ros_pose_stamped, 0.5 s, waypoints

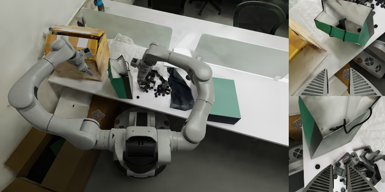R 547 26 209, 25 19 -95, 91 -38 16, 30. L 502 357 318, 24 -13 -96, -80 -59 -12, 47. Camera -199 -8 1294, 47 0 -88, 2 -100 2
right_pose: {position: {x: 0.5468, y: 0.0259, z: 0.2088}, orientation: {x: -0.814, y: -0.558, z: -0.159, w: 0.009}}
right_gripper: {position: 0.0298}
left_pose: {position: {x: 0.5018, y: 0.3573, z: 0.3182}, orientation: {x: 0.880, y: -0.455, z: 0.136, w: 0.003}}
left_gripper: {position: 0.0468}

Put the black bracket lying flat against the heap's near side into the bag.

right_pose: {position: {x: 0.5227, y: -0.0240, z: 0.0805}, orientation: {x: -0.897, y: -0.422, z: -0.120, w: 0.054}}
right_gripper: {position: 0.0361}
left_pose: {position: {x: 0.5018, y: 0.3572, z: 0.3181}, orientation: {x: 0.880, y: -0.455, z: 0.136, w: 0.003}}
left_gripper: {position: 0.0485}
